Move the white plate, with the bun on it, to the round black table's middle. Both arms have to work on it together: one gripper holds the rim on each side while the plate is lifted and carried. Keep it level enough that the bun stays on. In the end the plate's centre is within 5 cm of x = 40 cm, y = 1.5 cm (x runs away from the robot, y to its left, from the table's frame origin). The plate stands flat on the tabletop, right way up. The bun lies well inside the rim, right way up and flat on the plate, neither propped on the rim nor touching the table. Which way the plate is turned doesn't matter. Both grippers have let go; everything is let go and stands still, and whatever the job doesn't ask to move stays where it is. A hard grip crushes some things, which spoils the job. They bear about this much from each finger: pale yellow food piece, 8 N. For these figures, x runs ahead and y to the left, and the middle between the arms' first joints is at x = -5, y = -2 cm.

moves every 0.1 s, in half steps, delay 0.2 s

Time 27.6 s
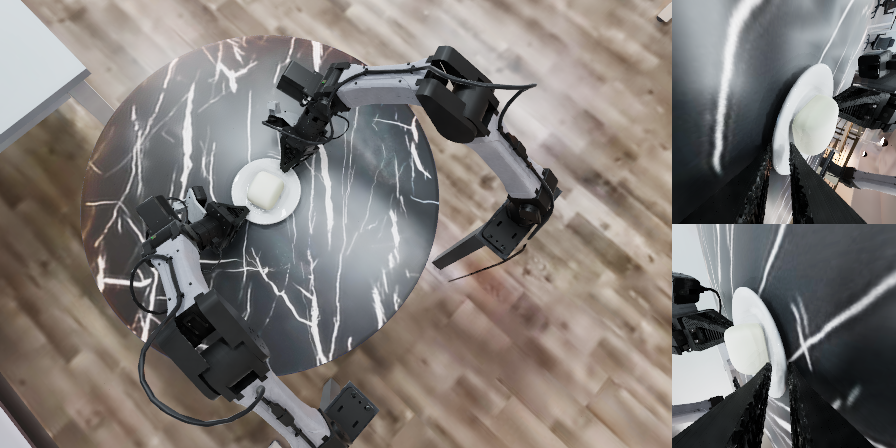C576 R472724337450566444544576549021 L451724312552565555544424548021

R557434553499504494530 L451436440495500503531
R574406572500506491527 L436408430498500505527
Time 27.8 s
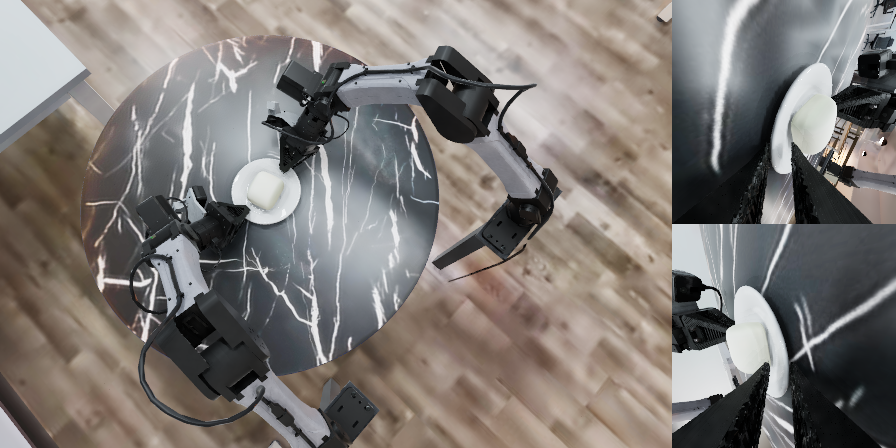C576 R472724336450565443542576549027 L451723311553566554544424549027

R579384581503508492540 L431384428500500509540
R573364579503506496527 L439364431505502509527
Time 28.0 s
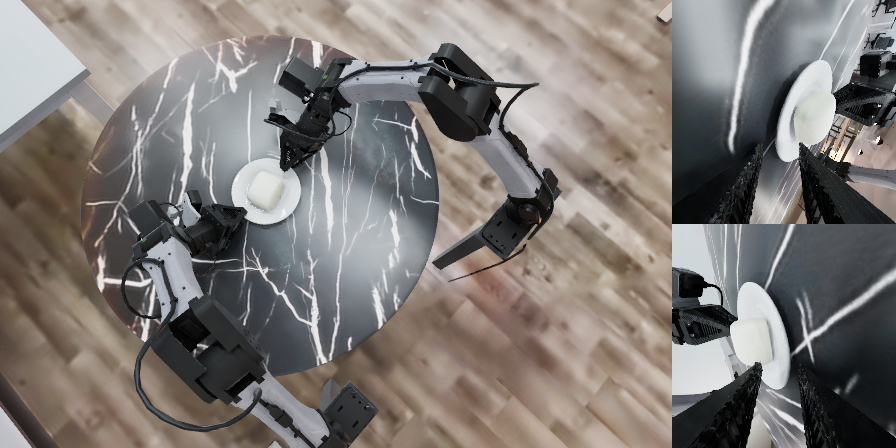C576 R476721340451566442544576549053 L447721306553566553542425552053

R547372550504502503514 L462372461512506510515
R526392525504500507500 L487390484516508510500
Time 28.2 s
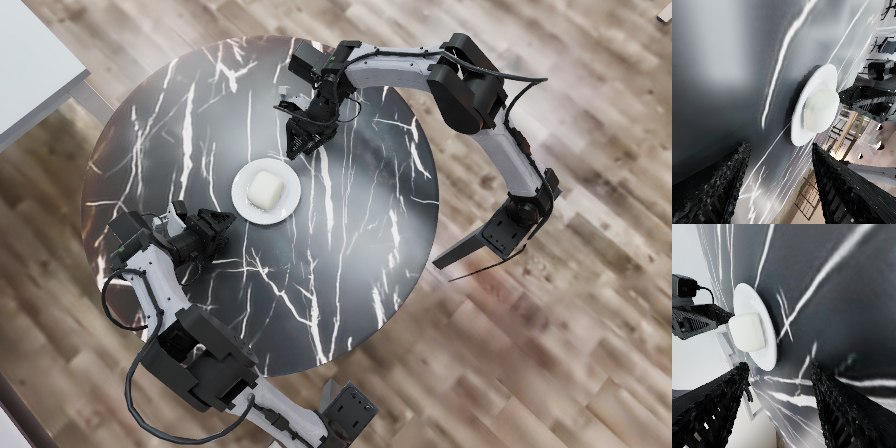C576 R481719345453567443548574548073 L442718301552569551541428556072

R513406507501500511500 L503408501518508509500
R502410504503500514500 L502414508521506509500
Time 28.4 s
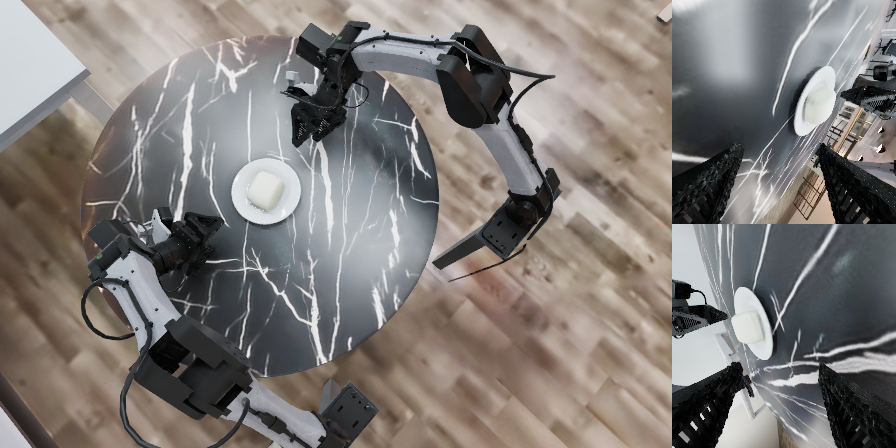C576 R485715350455569444551572548079 L438715297552570549541429558080

R495410507504502516500 L497414515523506510500
R491408509505502518500 L496414518524504512500
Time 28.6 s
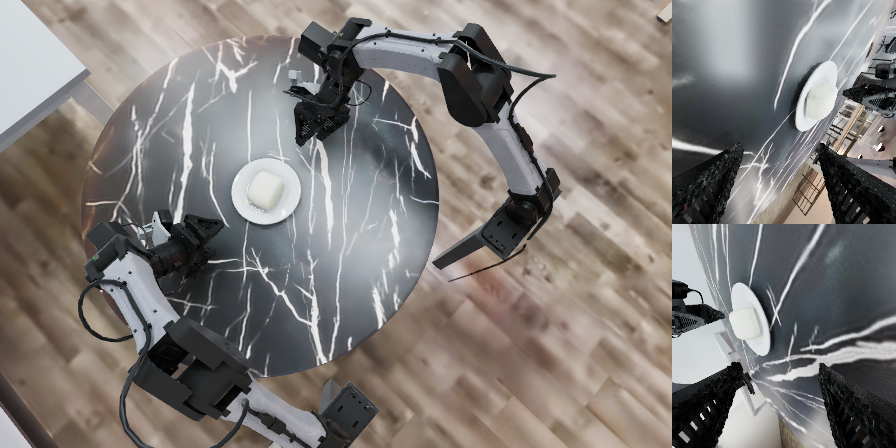C576 R487715349457570443552571547079 L439714295553570547540430559080

R489412510506502520500 L494418519524504512500
R490426507505502518500 L498432517520502508500
